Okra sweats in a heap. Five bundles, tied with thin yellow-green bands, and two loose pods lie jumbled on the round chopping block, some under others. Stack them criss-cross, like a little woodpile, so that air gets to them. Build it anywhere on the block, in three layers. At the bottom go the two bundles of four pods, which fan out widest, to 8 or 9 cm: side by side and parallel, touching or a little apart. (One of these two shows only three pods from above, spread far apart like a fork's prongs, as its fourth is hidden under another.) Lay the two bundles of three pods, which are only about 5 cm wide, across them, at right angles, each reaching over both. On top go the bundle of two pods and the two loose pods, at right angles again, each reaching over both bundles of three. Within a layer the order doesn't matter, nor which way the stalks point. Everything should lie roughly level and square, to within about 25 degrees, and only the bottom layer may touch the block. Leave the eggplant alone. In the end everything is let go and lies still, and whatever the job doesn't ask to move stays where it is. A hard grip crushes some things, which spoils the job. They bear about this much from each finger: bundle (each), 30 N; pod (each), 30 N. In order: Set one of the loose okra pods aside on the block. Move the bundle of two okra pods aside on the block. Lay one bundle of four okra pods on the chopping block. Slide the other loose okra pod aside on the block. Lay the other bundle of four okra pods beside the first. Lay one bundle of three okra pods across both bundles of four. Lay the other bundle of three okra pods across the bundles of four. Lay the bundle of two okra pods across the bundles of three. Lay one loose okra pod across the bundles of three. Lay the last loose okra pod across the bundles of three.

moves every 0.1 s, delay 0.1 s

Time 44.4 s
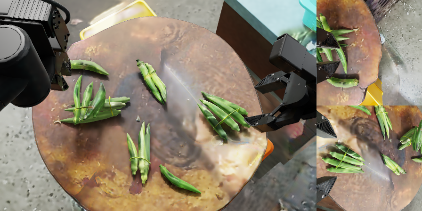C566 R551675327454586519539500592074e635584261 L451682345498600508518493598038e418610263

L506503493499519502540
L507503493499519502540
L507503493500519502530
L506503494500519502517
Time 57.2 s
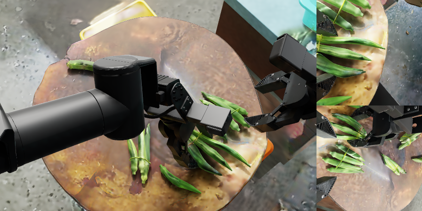C566 R551675327454586519539500592074e635584261 L528706310542588478454499411072e443611274

R500500500500500500494 L500500499500500499507
R500500500500500500492 L497488502
R500500500500500500494 L495476502
L493466506
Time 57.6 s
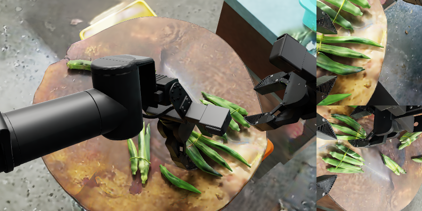C566 R551675327454586519539500592067e635584261 L528701310542588477454499411080e440610274

L491464506e483488498
L490464506e483490497
R495501498500503499500 L485469506501497500500
R490501496499505497500 L477474507502495502500
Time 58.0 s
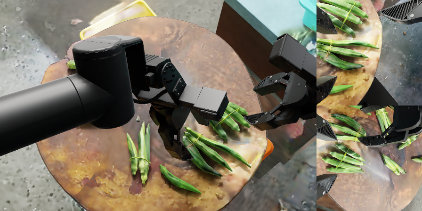C566 R551676326455587521542500591065e634583263 L521687312542588479457499410080e432603273

R486501494498504497500 L473476508502495502500
R483501494498507496500 L470482508502494502500
R480503492498510495500 L466489507501492503500
R478503491498509495500 L466492507501491503500e477497487
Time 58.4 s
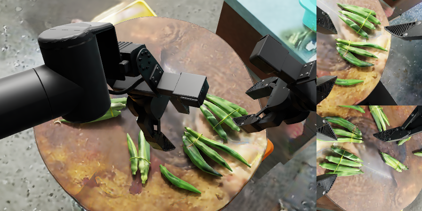C566 R544676324463590523554500584065e628580271 L508681316540590485466499406080e423599270

R478503491497509496500 L466493507502492502500e477499486
R477503492497510496500 L466495506501492502500
R477503492497510496500 L465497506501491503500
R478503491497510496500 L465496507501491503500
